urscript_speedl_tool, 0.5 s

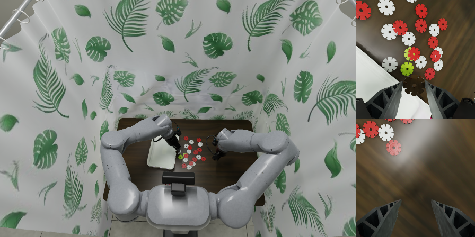R 240 1219 461, 0 100 0, 73 0 68, 40. L -23 1229 508, 33 91 -25, 55 -40 -73, 30. Camera 1320, -1 85 52, 100 1 0

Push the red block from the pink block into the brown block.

speedl(in_tool([0.059, -0.008, 0.003, 0.01, 0.04, -0.02]), a=5) # right
rq_move(127) # right
speedl(in_tool([-0.056, 0.023, -0.009, -0.24, 0.17, -0.50]), a=5) # left
rq_move(178) # left
